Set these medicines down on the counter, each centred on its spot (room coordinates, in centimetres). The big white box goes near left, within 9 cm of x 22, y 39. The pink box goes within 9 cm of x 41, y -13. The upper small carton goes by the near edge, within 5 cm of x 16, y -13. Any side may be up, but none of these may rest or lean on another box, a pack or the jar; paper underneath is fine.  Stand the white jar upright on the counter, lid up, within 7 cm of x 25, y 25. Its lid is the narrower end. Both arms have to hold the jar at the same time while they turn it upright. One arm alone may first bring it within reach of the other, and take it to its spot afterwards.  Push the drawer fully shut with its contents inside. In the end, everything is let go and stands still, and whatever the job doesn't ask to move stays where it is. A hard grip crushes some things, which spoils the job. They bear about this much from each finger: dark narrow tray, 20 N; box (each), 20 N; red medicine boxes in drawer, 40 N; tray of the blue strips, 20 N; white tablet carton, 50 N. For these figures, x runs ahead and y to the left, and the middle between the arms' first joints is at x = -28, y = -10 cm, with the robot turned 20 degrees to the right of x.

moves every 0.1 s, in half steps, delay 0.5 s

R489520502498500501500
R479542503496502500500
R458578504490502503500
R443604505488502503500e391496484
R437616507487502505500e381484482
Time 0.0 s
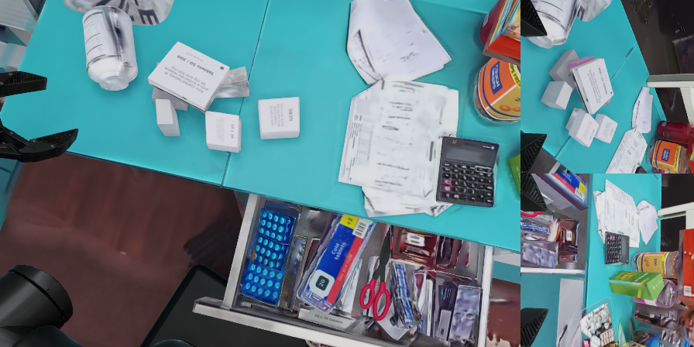C576 R605657199514558580598500483103e538667122 L425657321568558545555499417103e379668231

R432618503486502508500
R431616505487502505500
R431616508487502505500
R428616507488502507500e434442469
R428616507489502509500e455436462
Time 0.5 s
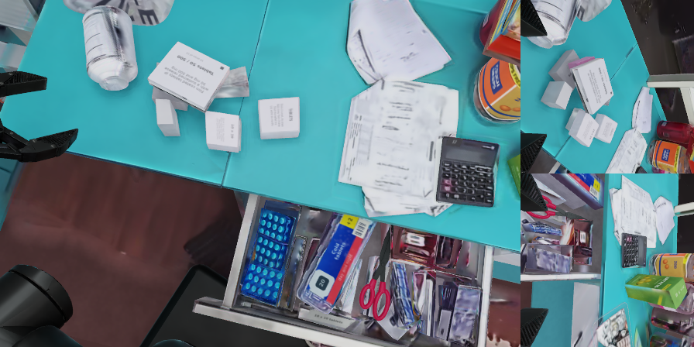C576 R599670200516562577598498480103e525669122 L425657321568558545555499417103e379668231

R434618499486502508500
R443612505488500507500
R459604510494500506500e511484482
R475598512e528492481
R484580505
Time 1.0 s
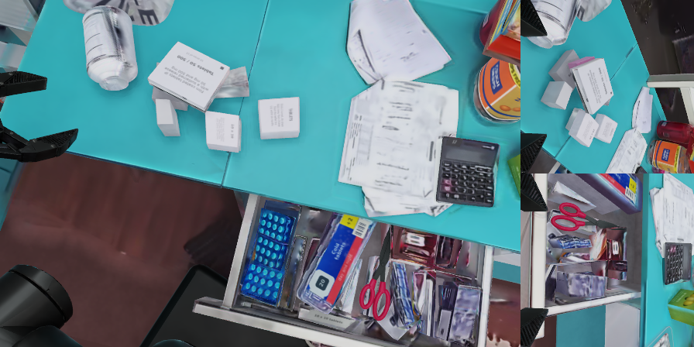C576 R584702202518571568597498476103e500660118 L425657321568558545555499417103e379668231

R490562506
R499532505e527502491
R500510504e522496487
hold
hold
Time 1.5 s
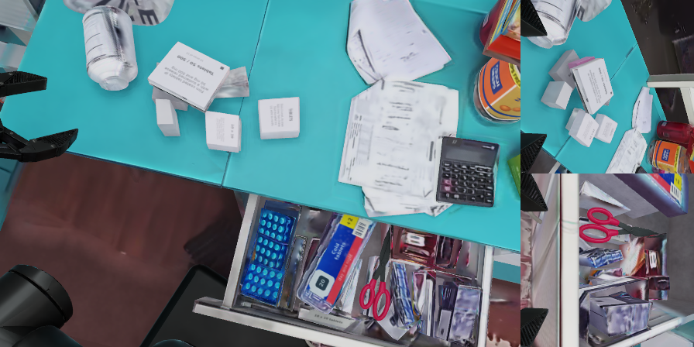C576 R575728203517576563597499475103e499654113 L425657321568558545555499417103e379668231

hold
R501502509
R505500520
R510498533e547510493
R511496542e558510492
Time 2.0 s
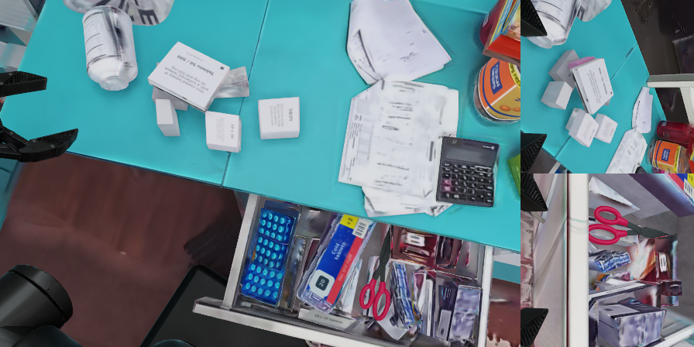C576 R574733204516576563597500476103e503655112 L425657321568558545555499417103e379668231

R511496554
R514492568
R520488586
R522488594e567552544
R525486603e573554554
R525488606
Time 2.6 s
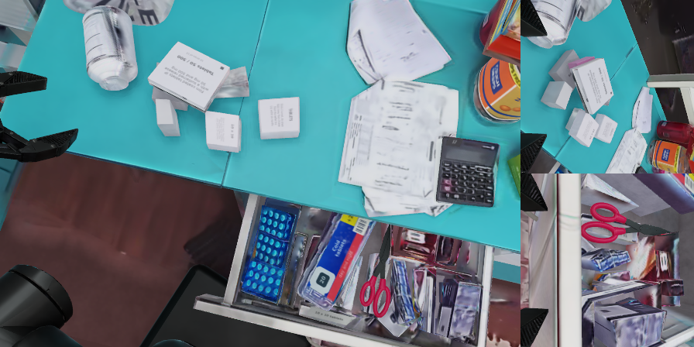C576 R576735209516577562597500475103e511657112 L425657321568558545555499417103e379668231

R526488608
R526488608
R525488606
R525488603
R522488594
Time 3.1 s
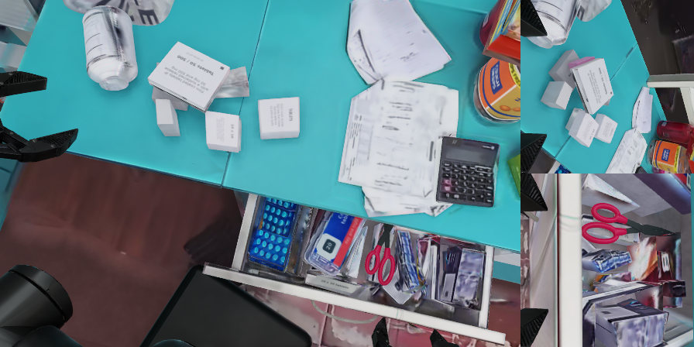C576 R580735228516577561597500475103e524669122 L425657321568558545555499417103e379668231

R520488586
R518490571
R515490561
R511492542
R507494533
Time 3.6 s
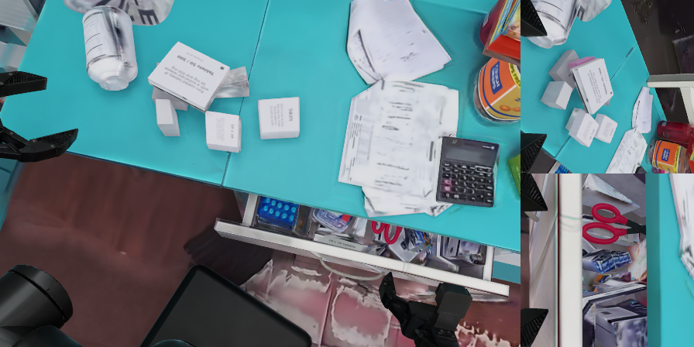C576 R586735251516577562597500475103e537679141 L425657321568558545555499417103e379668231

R506496522
R504496519
R503496512e514498508
R501496509e512498505
R501492509
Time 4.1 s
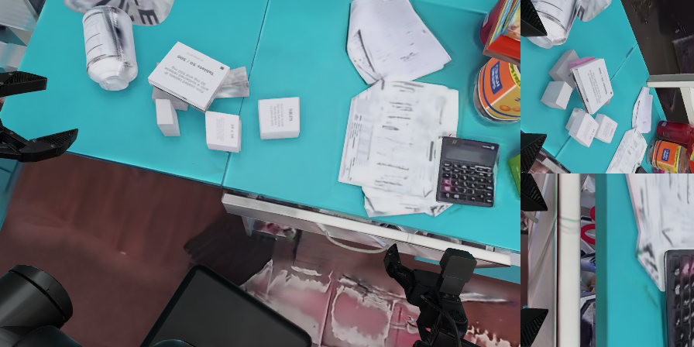C576 R589734265516576563597500476103e543682154 L425657321568558545555499417103e379668231

R501492509
R501492509
R501492509
R501492509
R501492509
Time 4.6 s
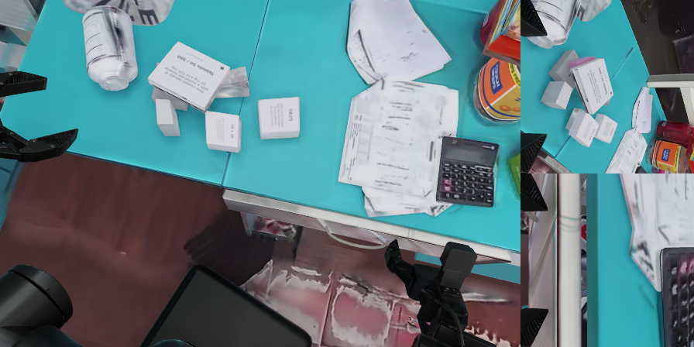C576 R590735267516577562597500475103e545682155 L425657321568558545555499417103e380669231

R495478491 L511504498497492490500
R492464475 L520510498495484480500
R483440452504496500500 L540516493491470461490
R476422440507494500500 L553522492488460447490
R470400457515486498500 L562520492489458442484
R462392478521480497500 L559518494487464443489
R481434490512488497500 L540510493492476463494
R479434491513486499500 L531516494489462458491e365330252
R463402496522478499500 L543522487485450442492e338266217
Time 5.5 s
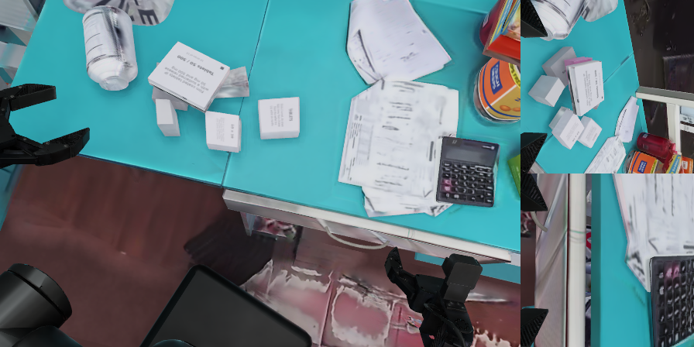C576 R587725261514575565598501478103e544681150 L430661320570548554567484428100e389675228

R464384493526478497500 L542536478469430414487e344238239
R463386492524478498500 L526554478451410392491e392270294
R464384493526478497500 L508576482438398381487e440324350
R464384493526478497500 L498598480430396379491e484388396
R474414495520484498500 L500616472430400383487e519452438
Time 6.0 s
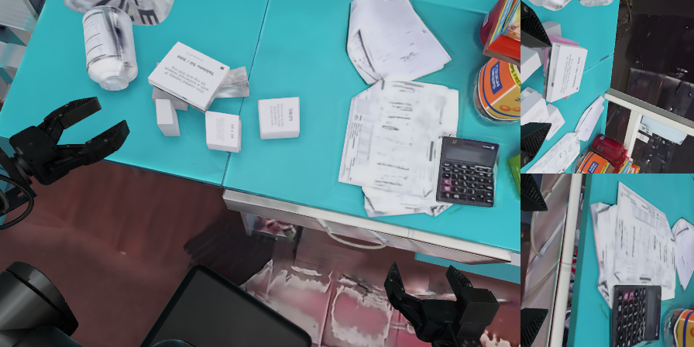C576 R578703257503564577600503494103e543676138 L444662321572529563570467436083e405679214

R486440496514490496500 L520620463437412391491e549512476
R495470499506496499500 L542614464448430407489e567558512
R500488500 L564592474462446423493e576588544
R500494500 L572568504480470447493e572592564
R500496500 L563544537495488468500
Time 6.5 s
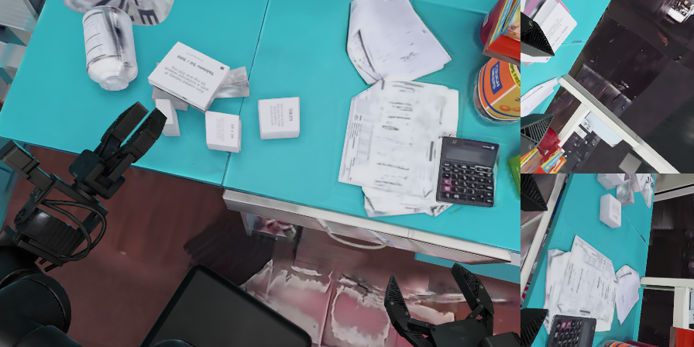C576 R567675256486546588599501516103e542673132 L457661321555500583559429461066e392659188

L527532551499492487500
Re507492492 L515526547501496495500e510542566
Re507492492 L503514529e494524550
L509498511
L505498501
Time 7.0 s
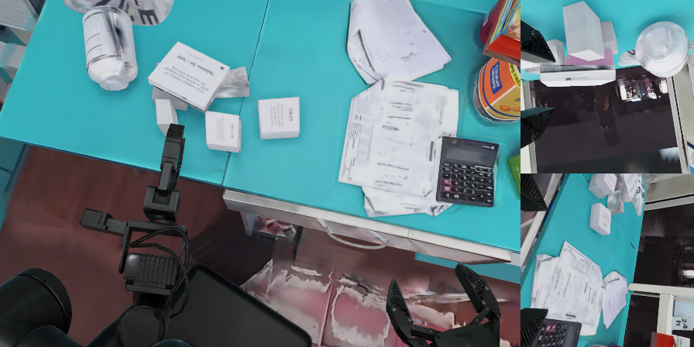C576 R565670255483543589598500519103e542673132 L463681318514508599516401505054e404669191

hold
hold
hold
hold
L501502518
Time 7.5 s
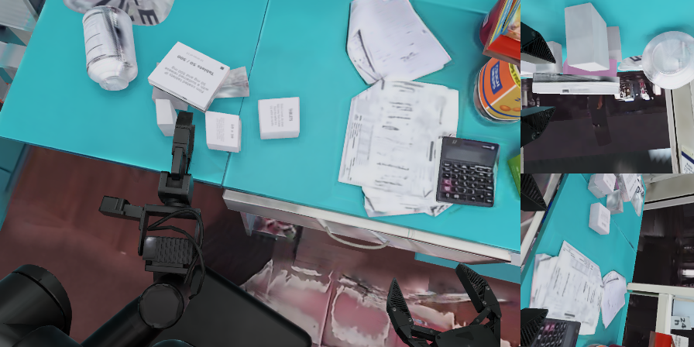C576 R565669255483542589598500519103e542673131 L466687327511507599509401506051e409677202

L503504537
L503502554e494524566
L506500559e491526577
L509492548
L507494535
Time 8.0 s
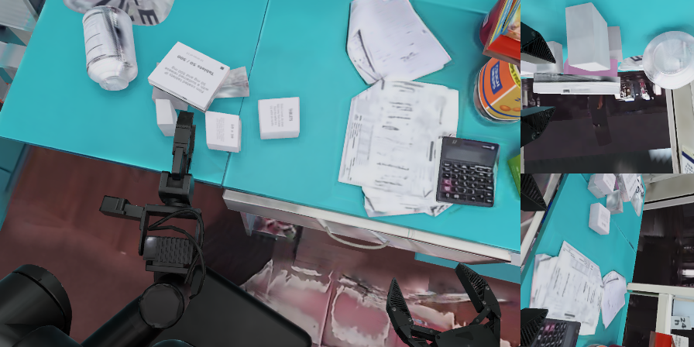C576 R565669255483542589598500519103e542673131 L467687327511507599509401506051e409678203

L499498519502500499494e484506544
L500496507500500500494e476502546
L505494501501502502488
L503496501502500499488
L498498501500500500488
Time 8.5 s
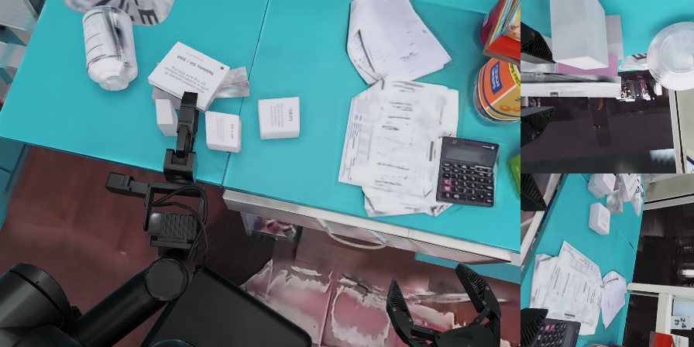C576 R565669255483542589598500519103e542673131 L468688338511507599509401506051e408682215

L500500500500500500488
L500500500500500500488
L500500500500500500490
L500500500500500500494
L500500500500500500495
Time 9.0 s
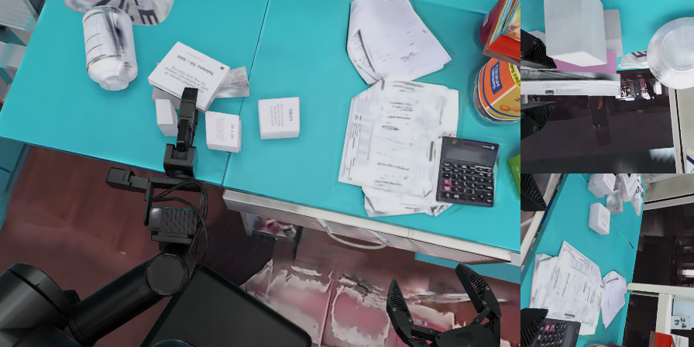C576 R565669255483542589598500519103e542673131 L468688340511507599509401506038e406683221

hold
L500478500
L500456500500500500506
L501440502
L501438502e486500531
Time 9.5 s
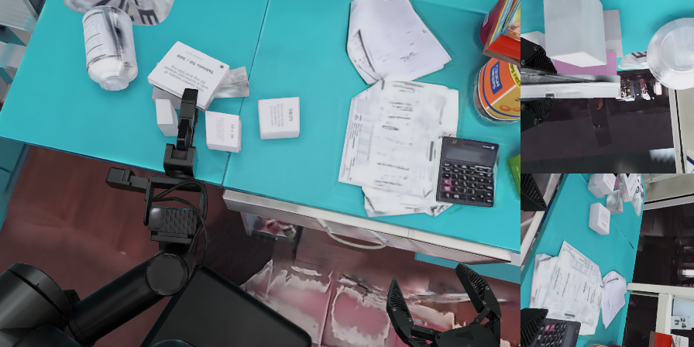C576 R565669255483542589598500519103e542673131 L468688340511507599509401506027e406683221

L499460503e487500529
L504480502
L502496499
hold
hold
L500496500
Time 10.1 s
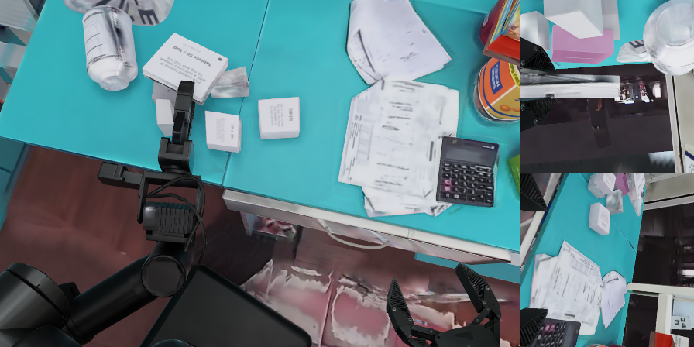C576 R565669255483542589598500519103e542673131 L468678340511508599510401507026e404682224

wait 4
L480492502496506509500
L461486504490514519500
L423472508484526537500
L398464508478536550500
L388452507480540558500
L396458500480542560500e359256480
L390468497473544564500e418290416
L366456500470548568500e449308405
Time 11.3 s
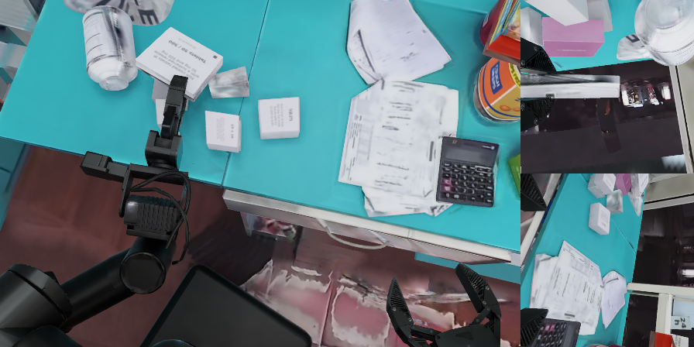C576 R565669255483542589598500519103e542673131 L463676341517515597519402511026e392675228

L341440502467552575500e466318430
L325426502466554580500e477326472
L316410503467556582500e487336517
L318400506467556579500e497352559
L333408507469554574500e507376591
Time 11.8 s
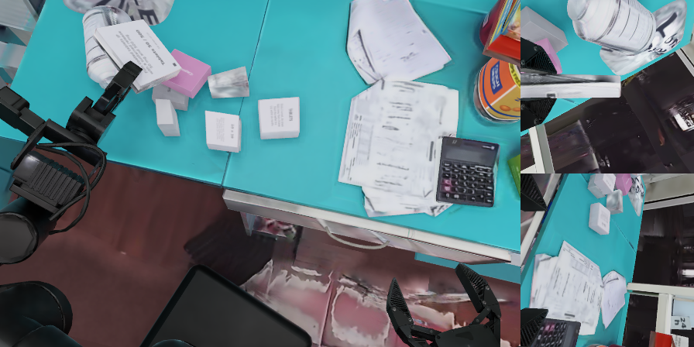C576 R565669255483542589598500519103e542673131 L442669343534540585557419516027e358636234

L350420509470550568500e515402614
L376452510473540557500e520434611
L401482513478532545500e522462598
L441518514486520527500
L463542508489514518500
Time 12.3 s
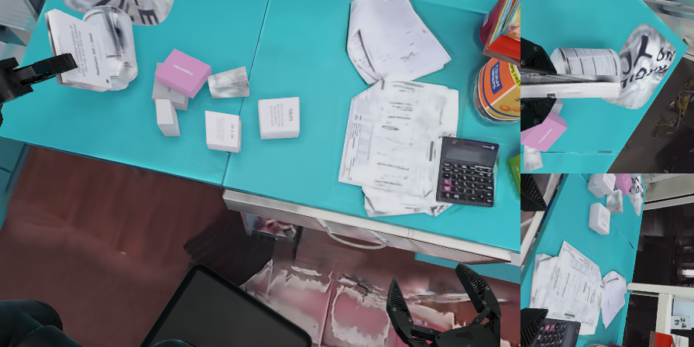C576 R565669255483542589598500519103e542673131 L413662344531574560591460503027e354610233

L479562503493508511500
L490572503496504505500e499502498
L499586498e496500489
L492596491
L494592490
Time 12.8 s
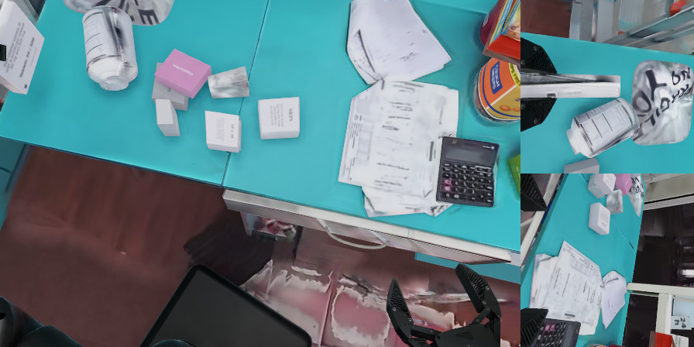C576 R565669255483542589598500519103e542673131 L387658346511592538598497479027e357599252

L496580493
L497552495
L499528494
L498510501502498499519
L498504501500498500519
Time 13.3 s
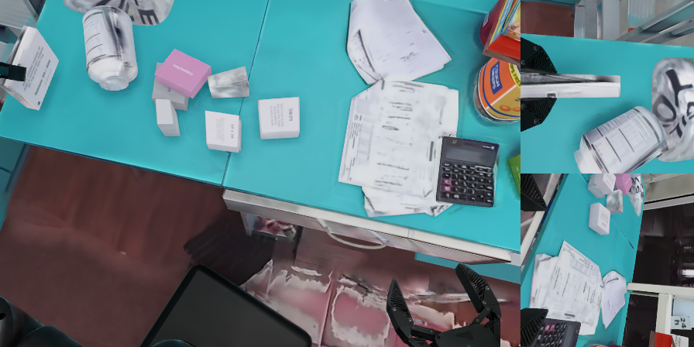C576 R565669255483542589598500519103e542673131 L386679347509593536597500475027e357601254

L496500498500500500514
L496500498500500500505
hold
L495500499
L496500500
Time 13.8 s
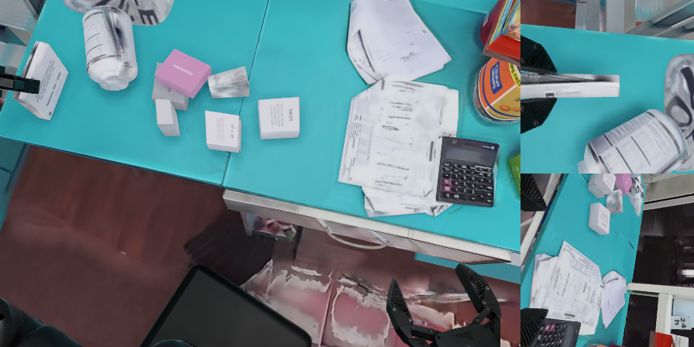C576 R565669255483542589598500519103e542673131 L386688347509593536597500476030e357603253

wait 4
L498480492
L495458484
L499444482502506503500
L502442483502512503500
L519464493502536511505
L530486503503556517505
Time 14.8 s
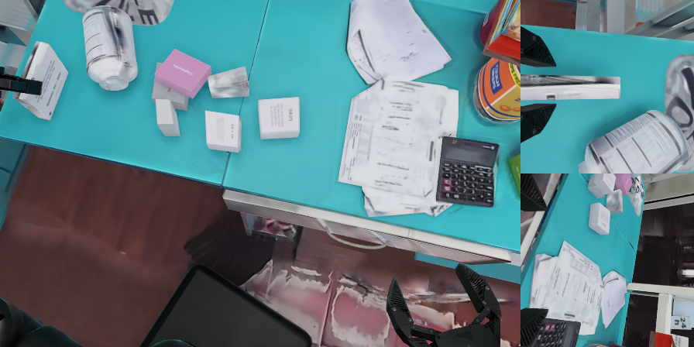C576 R565669255483542589598500519103e542673131 L385689346509593535597500476044e357603253

L550500506500566516507
L549502504501566518505
L548506502499566519506
L542510496498566520500
L539512496499566522506
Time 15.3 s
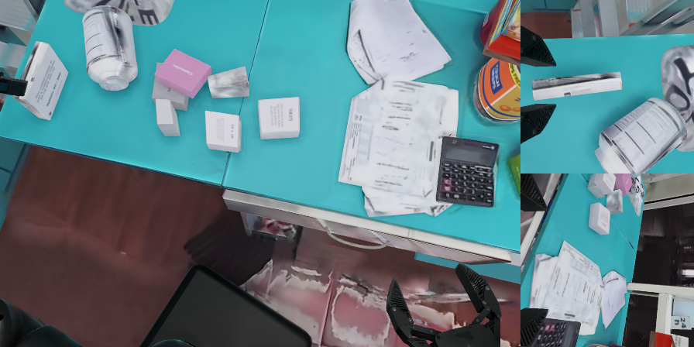C576 R565669255483542589598500519103e542673131 L385678343509594534591506459046e357600250

L535514493499564522505
L535514496498564520507
L533512497498564520505
L534512499498564520506e506502522
L537512499498564520500e506512526
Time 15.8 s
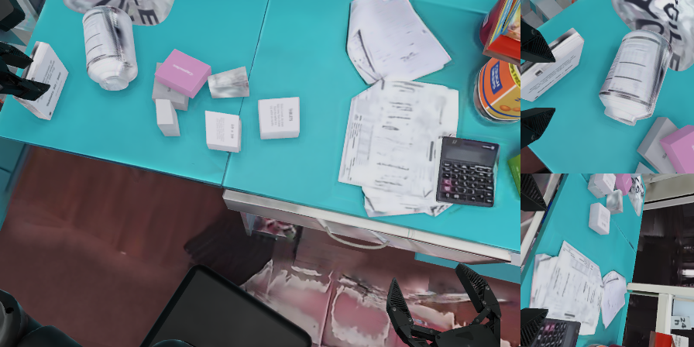C576 R565669255483542589598500519103e542673131 L396677345513595530555518418054e358597254

L542510501498564517506
L540508502498564517505
L539508503499564519507
L540508505499564519505
L541508504498564517506
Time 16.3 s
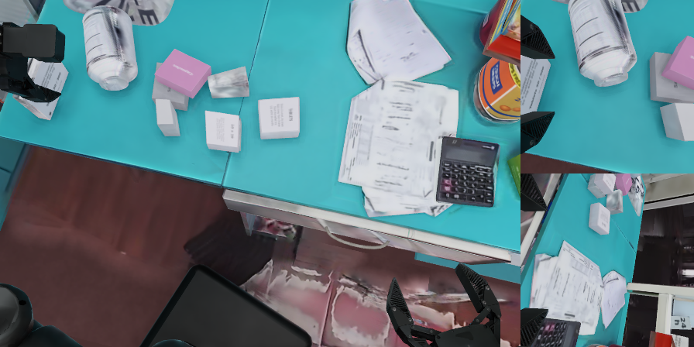C576 R565669255483542589598500519103e542673131 L405679345510597522489523403063e361592258

L542508505500564516500
L543508507500564516506
L543508507500564516505
L540518509499556514506
L537528508500548512500
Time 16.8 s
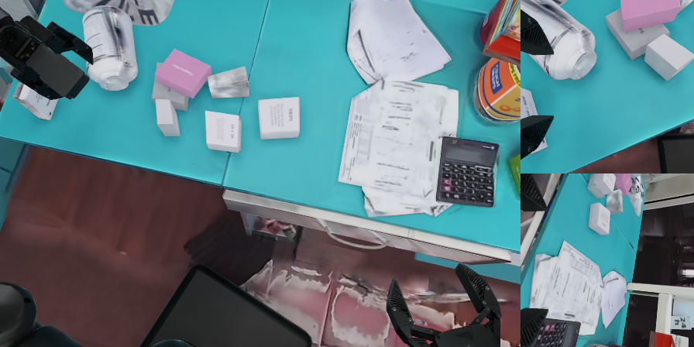C576 R565669255483542589598500519103e542673131 L415680346504598517433515428072e363596267

L526540505499528505500
L516546504498512501500
L507530500
L505512497
L503502498
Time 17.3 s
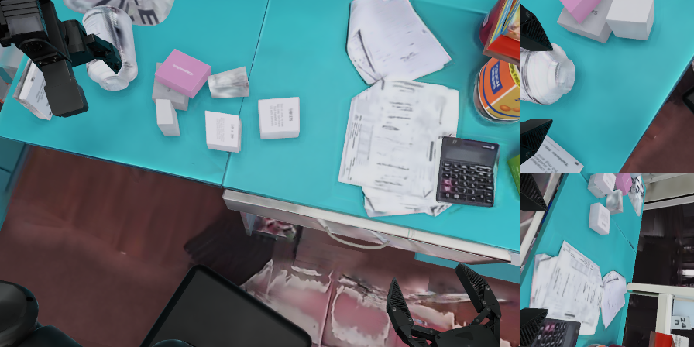C576 R565669255483542589598500519103e542673131 L423683347497598517403502475079e368606278

L503502498
L503502498
L503502498
L503502498
hold
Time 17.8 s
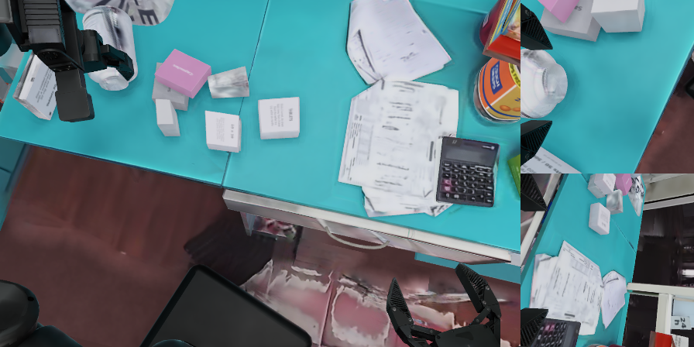C576 R565669255483542589598500519103e542673131 L425689348497598517401500484081e371611282

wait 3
L501514502500498500500
L502530503
L500540504
L499542505
L496538505
L496534505
L495520503500498500461
L498510501500498500461
L497502502501498502469
L496502500501498502485
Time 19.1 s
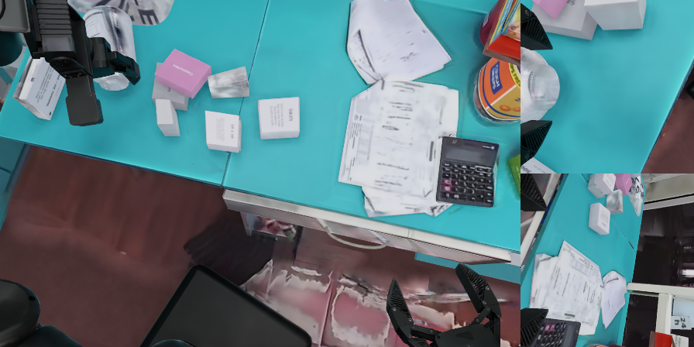C576 R565669255483542589598500519103e542673131 L426696349497598518401500484081e372613283

L496502500500498500485
L496500500498500501485
L496500500
hold
L498488501
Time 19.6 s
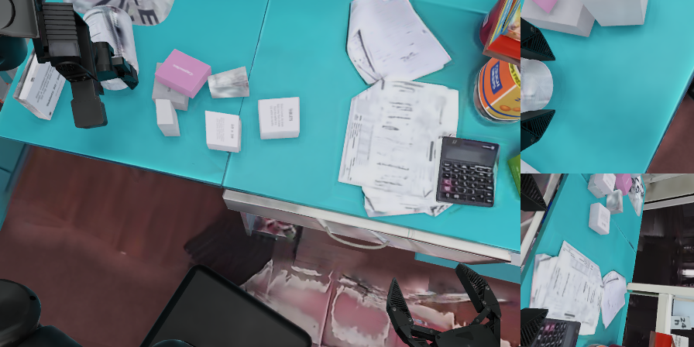C576 R565669255483542589598500519103e542673131 L426700350498598517401501483058e372614283

L498474501
L501448502
L501426506
L503430510
L502442508
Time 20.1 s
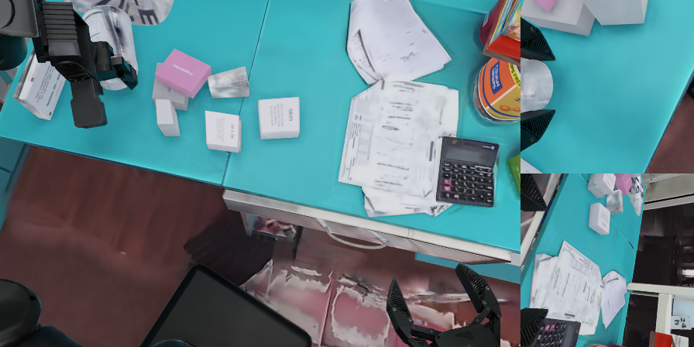C576 R565669255483542589598500519103e542673131 L425700350497599517402500483058e372614284

L503466505
L501482506
L500492504
L500492504
L500492504
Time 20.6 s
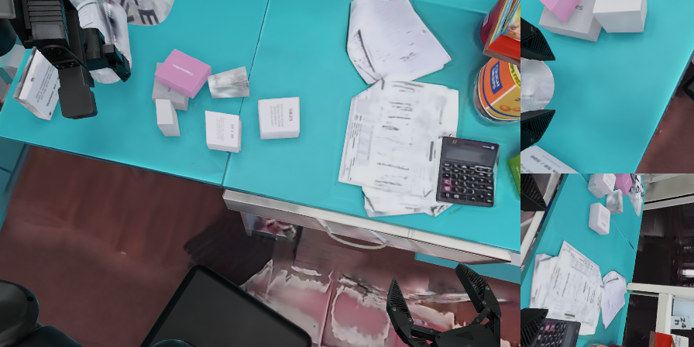C576 R565669255483542589598500519103e542673131 L425689349496599516402499482058e372612283

L502492503
L501494502
hold
hold
hold
hold
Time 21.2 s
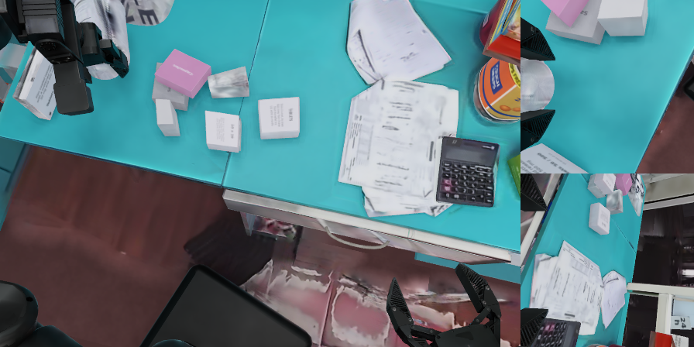C576 R565669255483542589598500519103e542673131 L425686349497599516402500483058e372611283

hold
R482498513500502512500 L504480500500498500490
R461496525501504522500 L507458500500494500490
R425486550503506540500 L541454499503476501490
R402484566502510555500 L573460494504460502490
R390474578506510559500 L604476484503452501490
R390472578507510560500e409532613 L615484484504448500490
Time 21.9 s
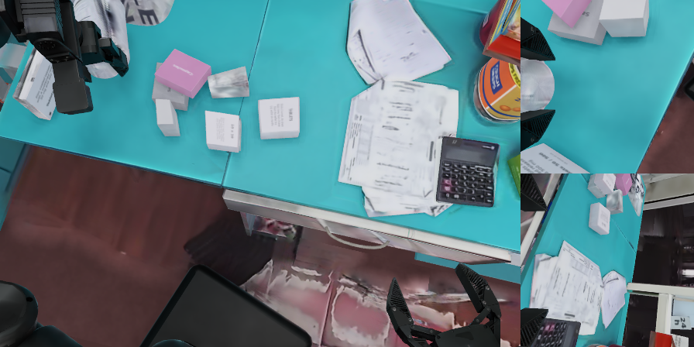C576 R565669255483542589598500519103e542673131 L425686350497599517402500483058e371611282

R388474574506508561500e443508540 L622488482503448501490
R394488573500514567500e464498482 L625488480503448501490
R379492578499514577500e453494463 L625480485505446501490
R364504577494512582500e445490460 L623464493509438504490e638396575
R365510567495506570500 L631458495511430507490e672384569
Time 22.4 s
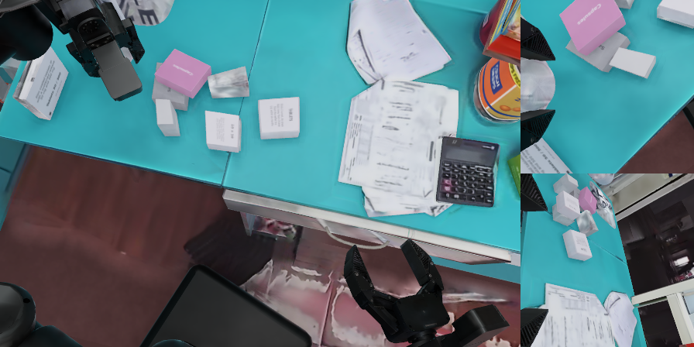C576 R548670267476536590592537509103e530685156 L435676349488598516411497454058e375615287

R375498564498506561500 L632454500513428511490e696388550
R380494565500506560500e475496496 L627454503513434511490e699408523
R380494565500506560500e490500510 L620464500512444509490
R390498566500504548500 L613476492508444507490
R402494571502502538500 L613482487506444506490
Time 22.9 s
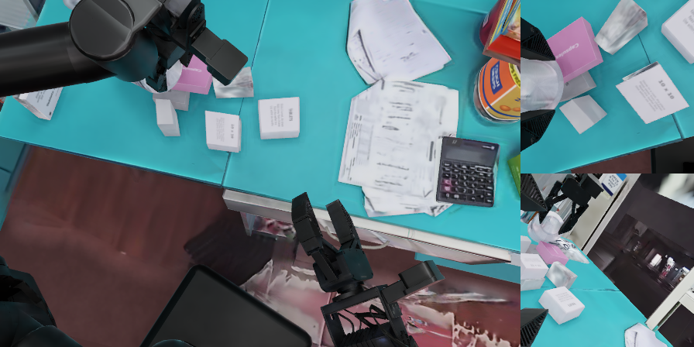C576 R519664288472516595556583502103e517685157 L463676343480598506447494415058e401614303

R428492579500500523500e545514585 L588486493506458506490
R444492583502498511500e564512602 L565488497507470505490
R465490571 L532494500505484504490
R473492557 L513498502
R486490531e528496544
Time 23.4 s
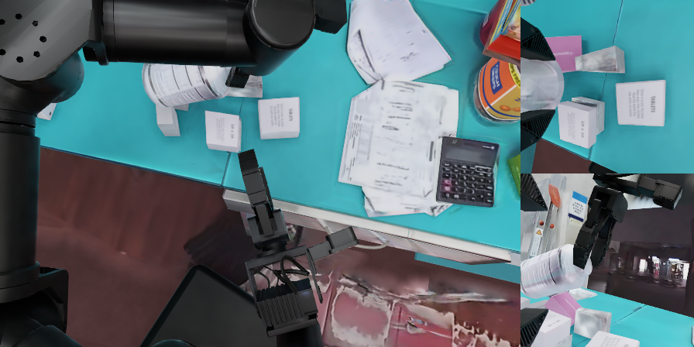C576 R494664305476503597509600499103e512685160 L492669341472596496505497400058e445598306

R492490509e518498519
R496496500
hold
hold
hold
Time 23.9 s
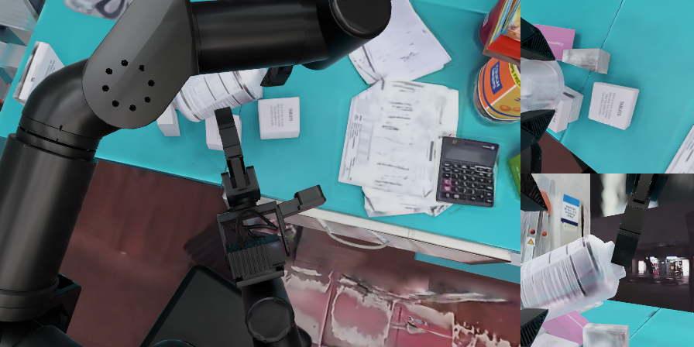C576 R485664322477501597500600499103e521686178 L503667340471595493523500403058e466596298

hold
R494500497 L494498497
R489500493501500497500 L489496493499500505490
R480500486501500495500e523500503 L479492487497500511490
R475498480500500493500e530500503 L474490483499500514490
R463496475503498489500 L471488478498500517490
R462494474504498491500 L467486475497500518490
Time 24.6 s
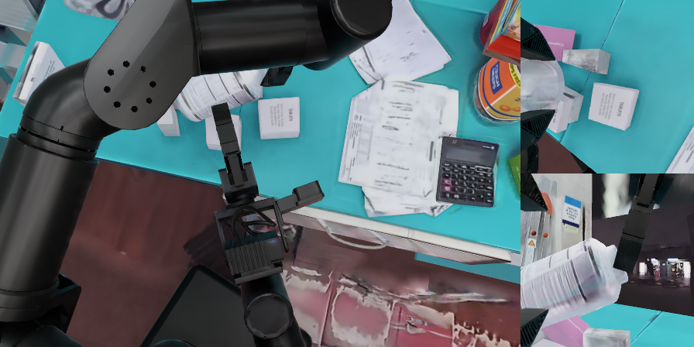C576 R484663322476500597500600500103e523686180 L503667340471595493523500403058e466596298

R464498474502498492500e512500500 L467486480498502517490
R468500477502500492500e517498506 L470486480499502514490
R473496481504500491500 L476488482498500513490
R475496485501498495500 L480490486499500510490e515478482
R484498488 L486492492500500507490
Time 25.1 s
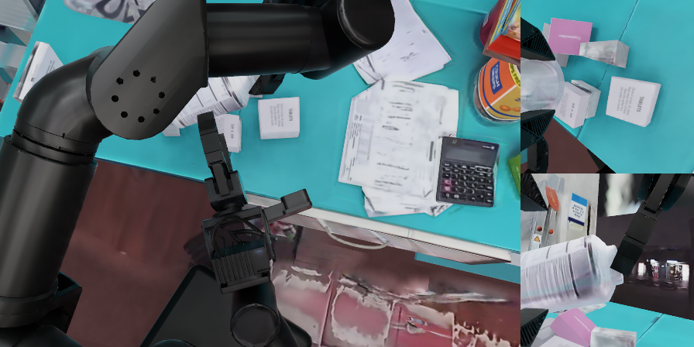C576 R478663318476500597507600501103e526686180 L497666335460591490524499403058e468592296

R491498492502500499500e516498512 L491490496501500506490
R495498496e518498511 L495496496
R495500499
hold
hold
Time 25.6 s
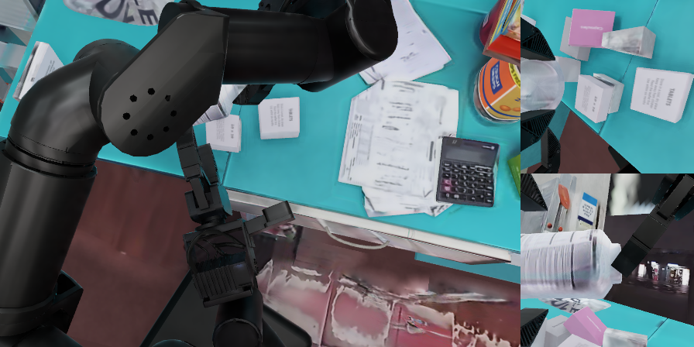C576 R472663314476501597513599503103e527686180 L490664331450586488523500403058e470587293

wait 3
R496502521500502500500
R490504543500504500500
R488498555502506499500
R492496558
R489496548
R486488540e577440624
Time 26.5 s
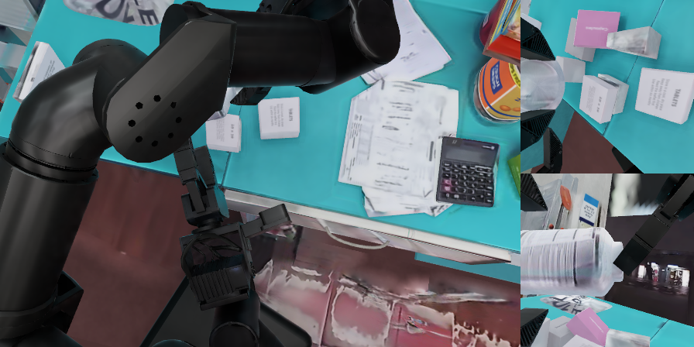C576 R470663314476500597513599503103e529685182 L489663330448585488523501403058e471586292

R487486521503498498482e555450591
R488486507505498493482
R491494501502498496485
R493496500500498500488
R493496500500498500488
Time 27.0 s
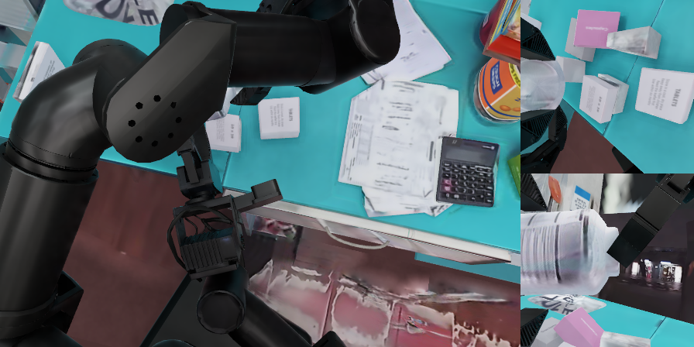C576 R469665326480501598511599501103e531681197 L489663330448585488523501403058e471586292

R495498499500498500488
R495498499
R495498499
R496498500
R496498500
